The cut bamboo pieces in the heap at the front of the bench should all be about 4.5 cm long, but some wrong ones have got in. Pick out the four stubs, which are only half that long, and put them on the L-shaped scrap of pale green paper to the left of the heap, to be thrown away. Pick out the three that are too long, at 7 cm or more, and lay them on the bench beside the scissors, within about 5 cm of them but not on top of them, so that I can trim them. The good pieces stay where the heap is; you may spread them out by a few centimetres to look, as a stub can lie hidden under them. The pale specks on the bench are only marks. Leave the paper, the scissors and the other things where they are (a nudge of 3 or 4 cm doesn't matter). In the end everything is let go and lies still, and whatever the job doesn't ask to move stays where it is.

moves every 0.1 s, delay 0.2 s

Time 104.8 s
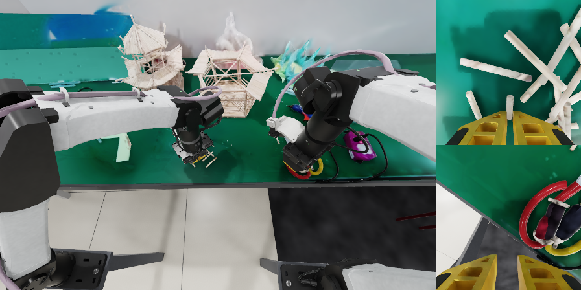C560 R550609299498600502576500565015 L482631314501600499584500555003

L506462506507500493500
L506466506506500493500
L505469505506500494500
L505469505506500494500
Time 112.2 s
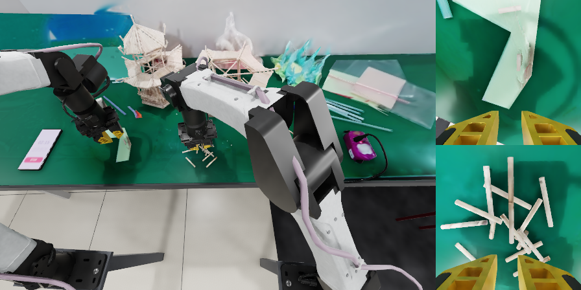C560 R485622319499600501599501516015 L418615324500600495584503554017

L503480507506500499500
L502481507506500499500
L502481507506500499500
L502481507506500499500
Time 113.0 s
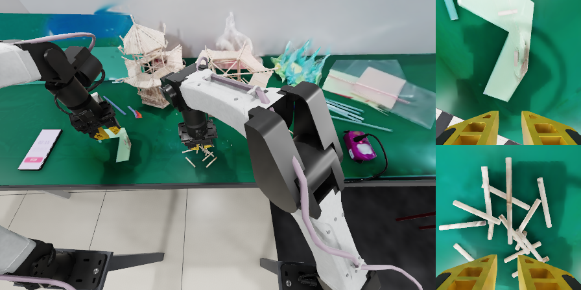C560 R485623319499600501599501516015 L418610325500600499584501555017

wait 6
R500507498
R500513497
R501515496
R501512497
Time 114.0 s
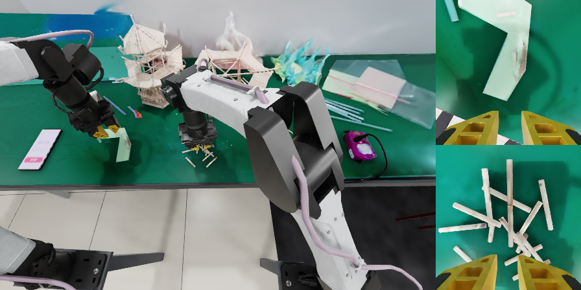C560 R485624319499600501599501516015 L418609326500600499584500555017

R499508498
R499507498
R499505499
R499505498
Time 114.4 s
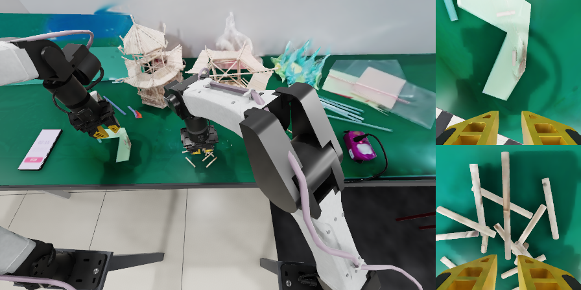C560 R486628319499600501599501516015 L419609326501600499584500555017

R499504498
R499503499
R499503499
R499503499
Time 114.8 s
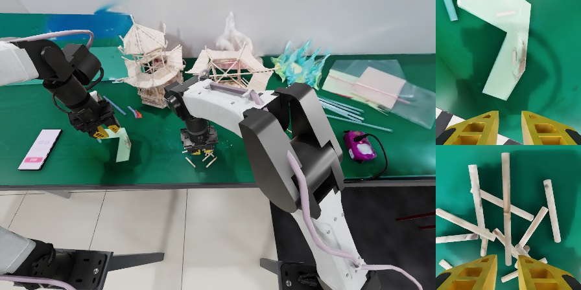C560 R486629319499600502599501516015 L419609326501600499584500555017

R499503499
R499503499
R499503499
R499503499
R499503499
R500502499
R500502499499499500495
R500502499499499500495
R499502499499499501495
R499502498
R499502498
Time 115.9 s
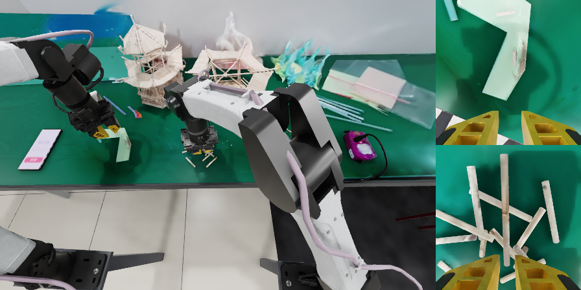C560 R486629319500600502599500516009 L419609326501600499584500555017

R499502498
R500502498
R499502498
R499502498499500500495
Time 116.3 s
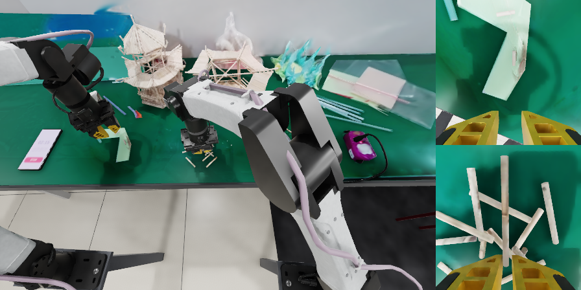C560 R486629319500600503599500516006 L419609326501600499584500555017

R500502498499500500495
R500502498
R500502498
R500502498
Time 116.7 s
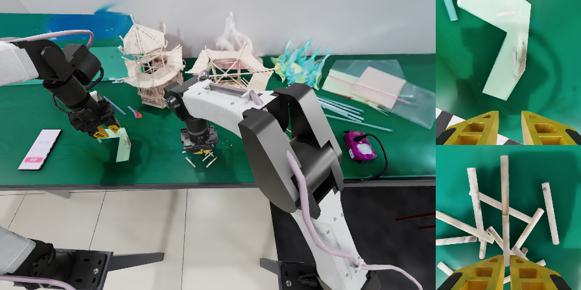C560 R486629319500600503599500517003 L419609326501600499584500555018

R498492500501500502508
R497483501502500503500
R495472503505500505500
R494460505507500507500
R494461505507500507500
R495462506507500506500
R496462507508500505500
R497462508508500505500
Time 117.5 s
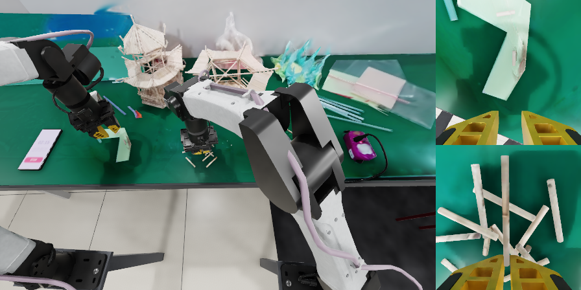C560 R485629318498600501599502517003 L419609326501600499584500555018

R497462508508500505500
R497462508508500505500
R497464509508500504500
R498470508507500503500
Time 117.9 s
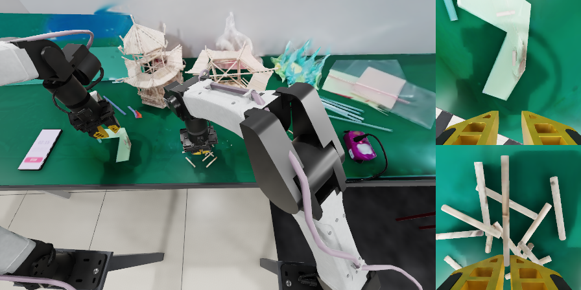C560 R485628318496600501599503517003 L419609326501600499584500555018

R499479506505501502500
R500488504503501501500
R501494503
R501497503
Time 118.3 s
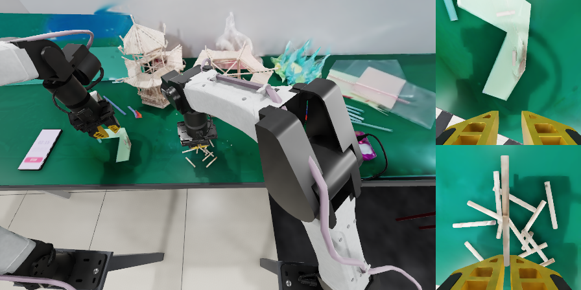C560 R484621319492600506598507517003 L419609326501600499584500555018

R501497503
R500497503
R499497503
R499498502
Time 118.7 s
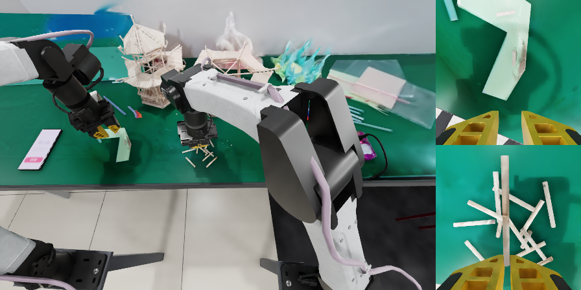C560 R484620319493600507598506517003 L419609326501600499584500555018

hold
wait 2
R502500489500498500500
R504500478500496500500
R518501472500491499500
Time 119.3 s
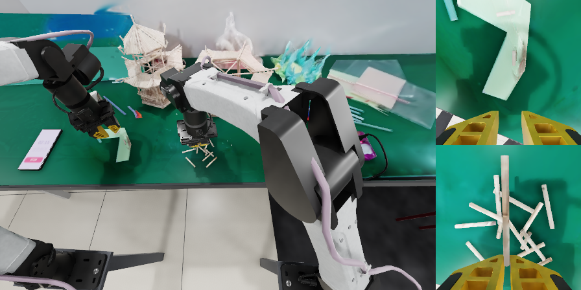C560 R484619320493599508598506517003 L419609326501600499584500555018

R530504473499487497500
R538507477498486496500
R542509488498484496500
R547510499498484497500
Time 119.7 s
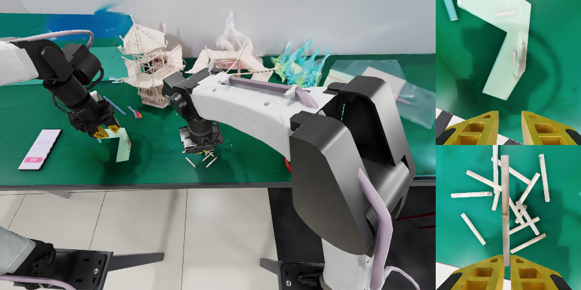C560 R488616312491599509597506525003 L419609326501600499584500555018

R550510506498484497500
R539510503498485498500
R536510503498484498500
R538510504497483498500
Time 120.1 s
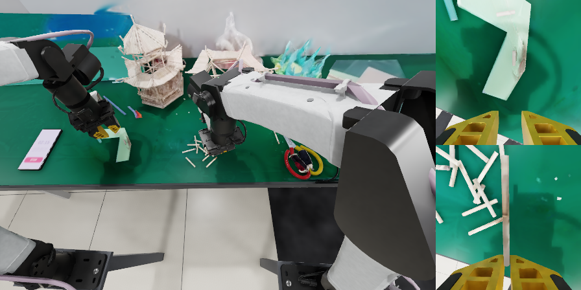C560 R502616312493599509593503537003 L419609326501600499584500555018

R544510506497482498500
R537510504497485499500
R536510503497484499500
R537510503496483499500
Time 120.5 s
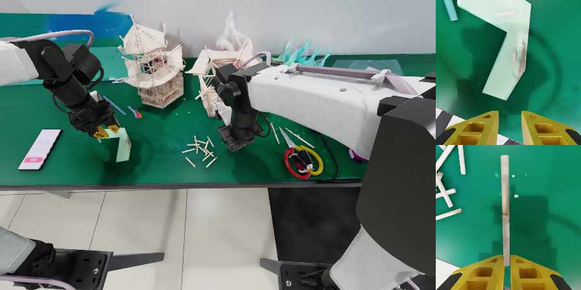C560 R514616316494599509588501548003 L419609326501600499584500555018

R542510505496482499500
R534510501496484499500
R533509499495483500500
R535509500495482500500
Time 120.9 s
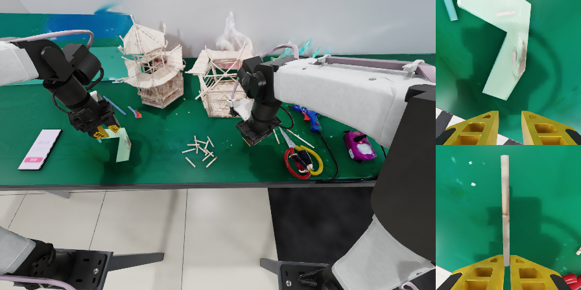C560 R527616321495599509581498559003 L419609326501600499584500555018

R541509503496482500500
R533508503496485501500
R531508504496484501500
R532507508497482501500
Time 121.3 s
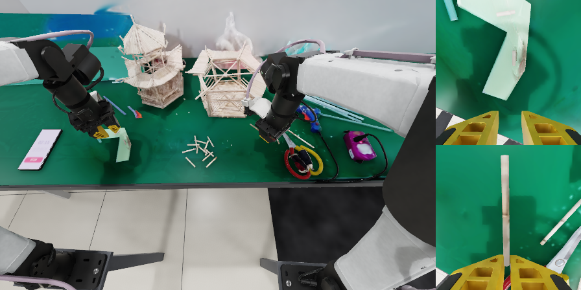C560 R539616323496600508572497569003 L419609326501600499584500555018

R537508513497482501500
R530511510496484501500
R528517513495483501500
R528520515493482501500
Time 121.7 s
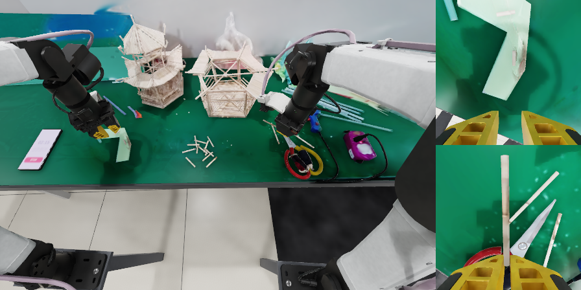C560 R551612327497600509563495578003 L419609326501600499584500555018

R533521520493482501500
R526520516494485501500
R515525521495485501500
R506530527494484501500
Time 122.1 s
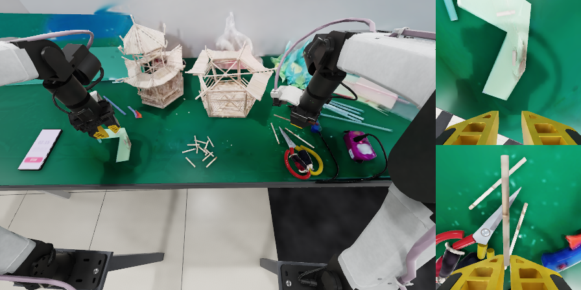C560 R561612334498600508551494586003 L419609326501600499584500555018

R504534529494485501500
R504543518493489502500
R503548506493493502500
R503547499493496502500
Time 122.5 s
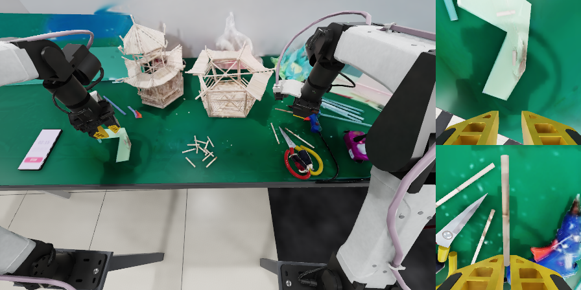C560 R564614344498600508538493592003 L419609326501600499584500555018

R503544497494498502500
R503542491493499502500 L511501499500503500495
R502542488491499502500 L522503498500505500495
R502539486490500502500 L535504497500508500495
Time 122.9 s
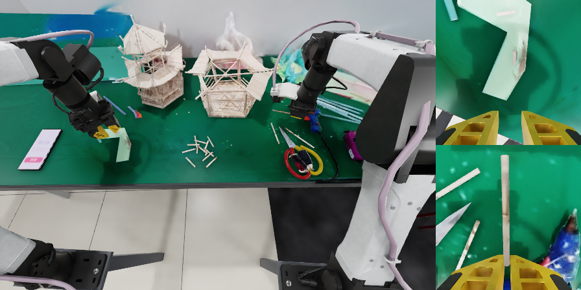C560 R564620348498599510534491594003 L419609326501600499584500555017

R503536487491500502500 L544506495500510500500
R502534488492500502500 L546506495500511500500
R502533487491500502500 L545505497501511500500
R503532487491500502500 L545504500502511500500
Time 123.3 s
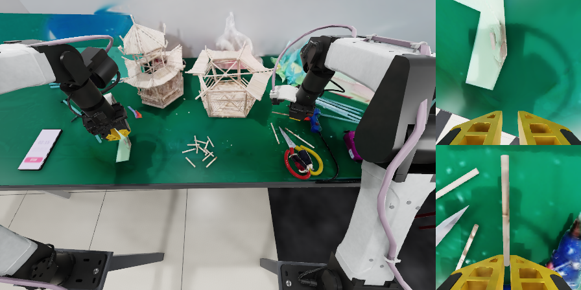C560 R564622347498600509534492594003 L429611323500600497589501546012

R502532488491500502500 L547502503503511499500
R502528488492500502500 L538498508504508498500
R501518492495500502500 L539496509505508498500
R499506498 L542496509505509498500
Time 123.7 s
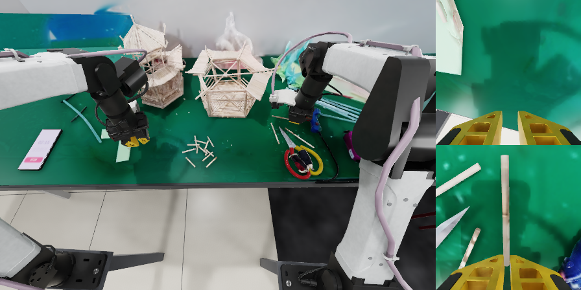C560 R564627345498600504534497594003 L442614319498600494594504533012

R498500501 L550497506505511498500
R498500501 L541497505504509498500
L539497505503508498500
L541497505503509498500
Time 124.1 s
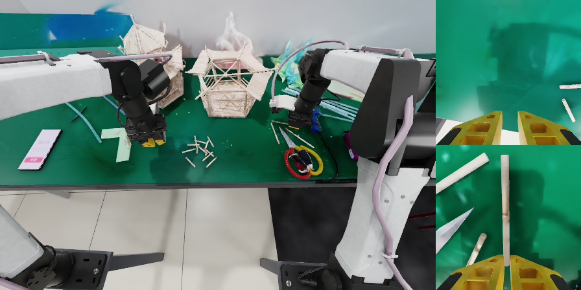C560 R565630344497600501534500594003 L454615319498600496598503522012

L549499503503511498500
L541498501503509498500
R500500500500500500514 L540501501503509498500
R500500500500500500512 L540503502503510498500
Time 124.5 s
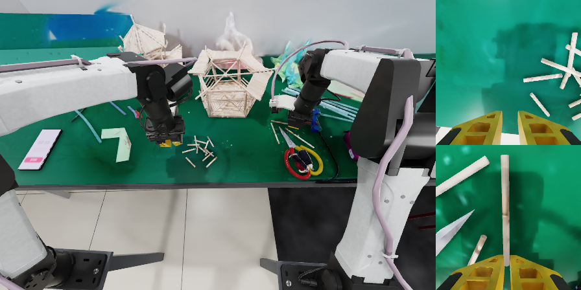C560 R564630344496600502534500594003 L466617319499600497599502512012

R500500500500500500506 L543506501502511498500
R500489503503500500500 L533513500502509499500
R500479505506500500500 L521519502502507499500
R500466508509500500532 L511512504502504498500
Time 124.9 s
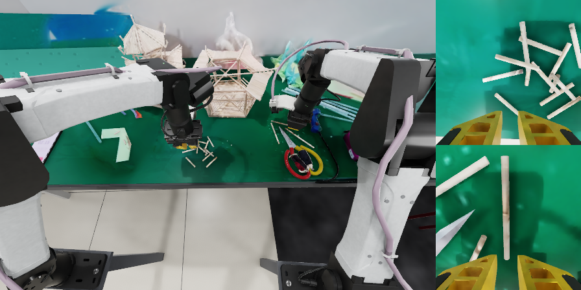C560 R564630344496600502534500594015 L477620318499600497600501502012

R500455509512500499532 L507506504502503498500
R501453509512500499515 L505502501
R500451503508500500500 L505501501
R500457498503500500500 L505501501
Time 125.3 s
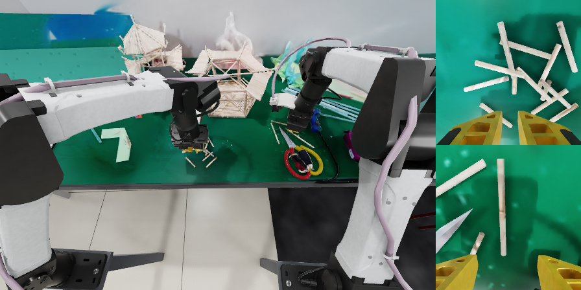C560 R564627345496600505534497594046 L480624318499600498600501499012

R500460497500500500500 L505501501
R501459503 L504501500
R501465506505500499500 L503501500
R500471502503500500500 L502501499
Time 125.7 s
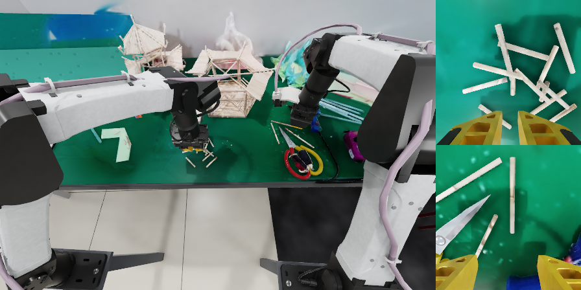C560 R564619343496600503534499594046 L480624319500600498600500498012

R500472501503500500500 L502501499
R500474500503500500500
R500475499503500499500
R500474498503500499500
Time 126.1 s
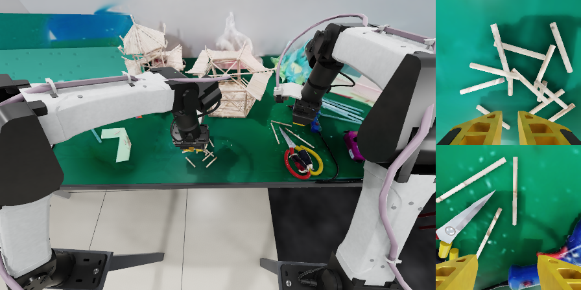C560 R564616342496600500534501594046 L481624318500600499600500497012

R501474501504500499500
R501474503506500499500
R501475505507500499500
R501476505506500499500
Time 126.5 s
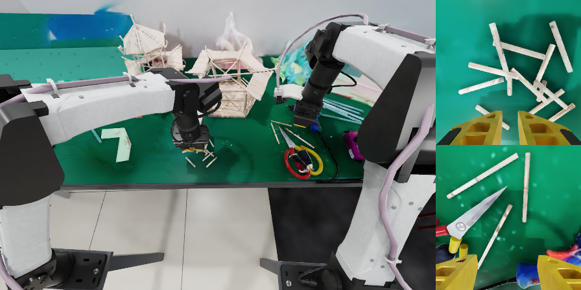C560 R564615340495600497534505594046 L481624318500600499600500497012

R501476504506500499500
R501476505506500499500
R501477505506500499500
R501482504505500499500
R500490501
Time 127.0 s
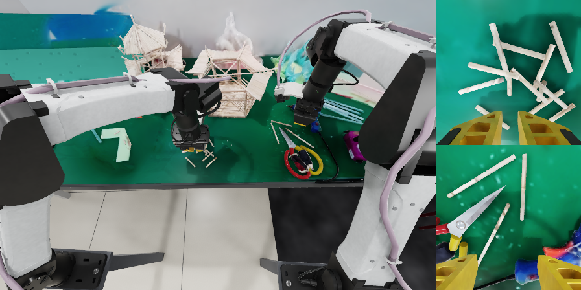C560 R564613340496600499534502594046 L481624318500600499600500497012

hold
R500503499
R500504499
R500504499
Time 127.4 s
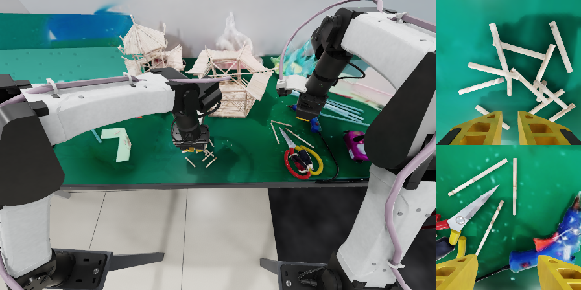C560 R564608341496600504534498594046 L481624318500600499600500497012

R500503499
R500503499
R500503499
R500503499
R500503499
R500503499
R500503499 L499508499
R500503499 L499515497
R500503499 L496520494
R500503499 L494521493498499503500
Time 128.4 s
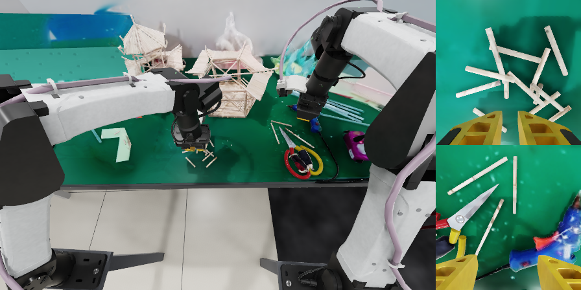C560 R564608341496600503534498594046 L482625319501600500600499497012

R500503499 L495517494498499502500
R500503499 L495515495498500502500
R500503499 L495512495498500502500
R500503499 L496510496
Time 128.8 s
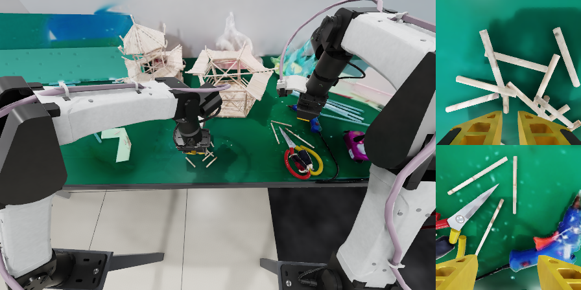C560 R564608341496600503534498594046 L482630319501600500600499497012

R500503499 L496508495
R500503499 L496506495
R500503499 L496505495
R500502499 L496505495
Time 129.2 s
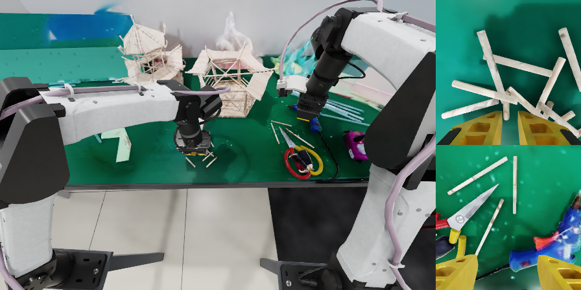C560 R564608341496600503534498594046 L482631319501600500600499497012

R500502499 L496505495
R500502500 L496505496
R500502500 L496505496
R500502500 L496505496
R499502500 L496505496
R499502500 L496505496
L496505496499500502495
L496505496499500502495
L497505496498500502495
L497504496
L498504496
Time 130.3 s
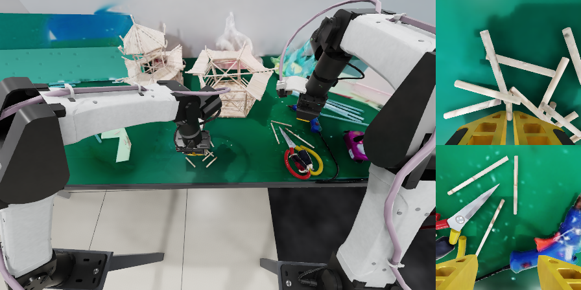C560 R564609341496600503534499594046 L481631319500600500600500497004

L498504496
L498504496
L498503491499500501508
L499501487
L500490488501500499500
L503479494503500497500
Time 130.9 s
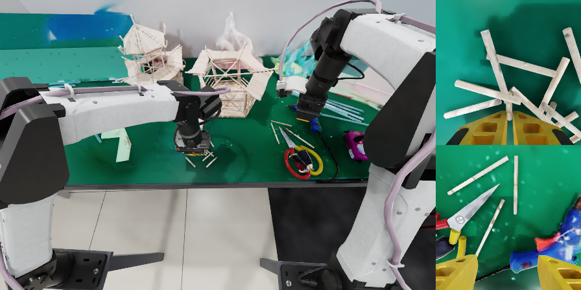C560 R564609341496600503534499594046 L481631318500600500600500498003

L505465501506500493500
L508450506509500490500
L509451508509500490500
L509455510509500491500
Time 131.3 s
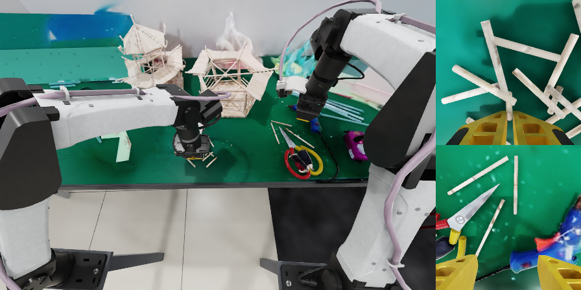C560 R564609341496600503534499594046 L481631315500600500600500497003

L507466508507500493500
L506473507506500494500
L506473507505500495500
L506473507505500495500
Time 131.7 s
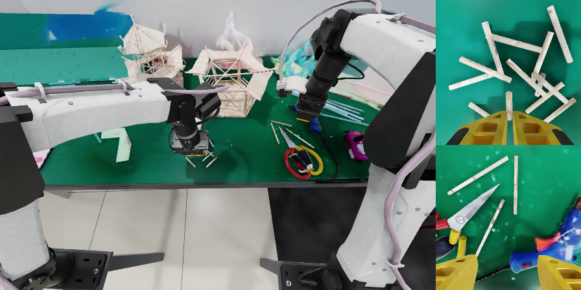C560 R564609341496600503534499594046 L482626315504600502600497497003

L506475507505500495500
L506479507505500495500
L504486505503499497500
L502494504
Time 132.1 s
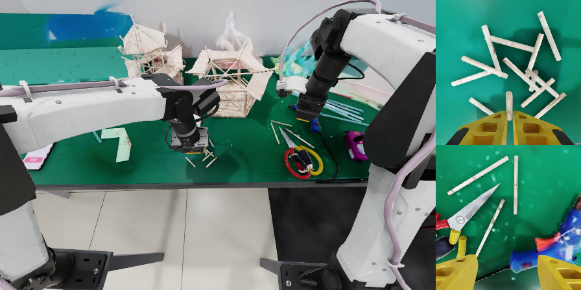C560 R564609341496600503534499594046 L482621316506600505600494497003

L501499502
hold
L499502500
L499502500
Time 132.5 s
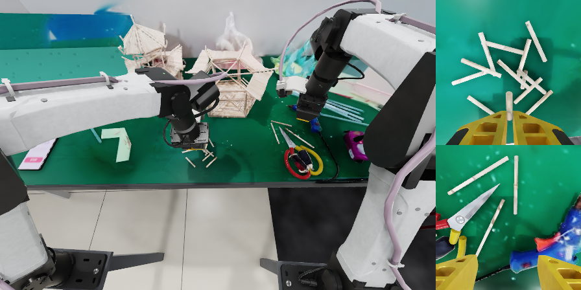C560 R564609341496600503534499594046 L484618317509599508600491497003

L499502500
L499502500
L499502501
L499502501
L499502500
L500502500
L488503501500502501500
L478503501500503501500
L464504498499506503500
L454502501499508502500
L453500502499509502500
L453500501499511501500
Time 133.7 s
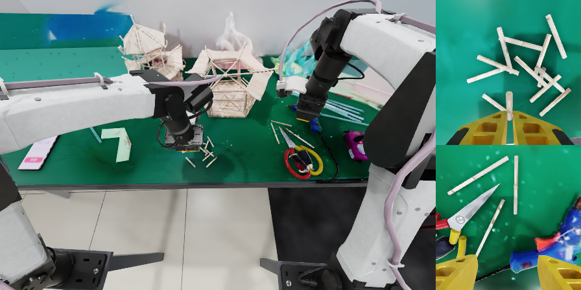C560 R564609341496600503534499594046 L477620317506600506600494496003

L454502499499512502500
L453503498499513502500
L465503498500511501500
L465503498500511501500
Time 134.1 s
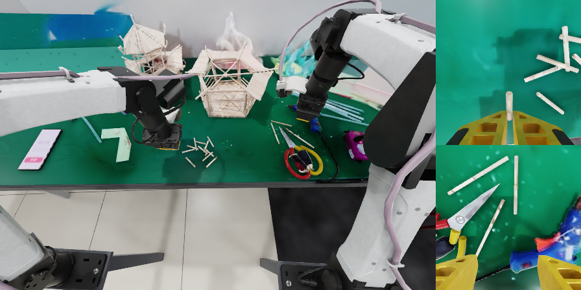C560 R564609341496600503534499594046 L462620318504600504599496489003

L462503498499512501500
L455504498499512502500
L464503498499510502500
L464503496499511502500
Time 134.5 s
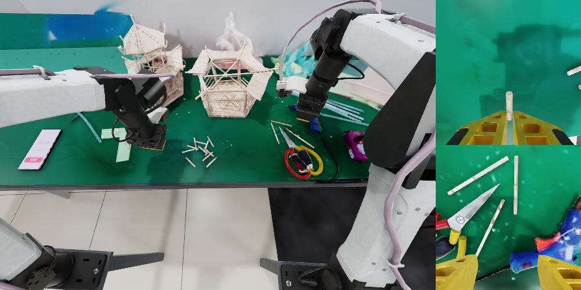C560 R564609341496600503534499594046 L450620319503600502598498481003

L461504496499512502500
L453504495499512502500
L463504496499510502500
L464506495499511502500
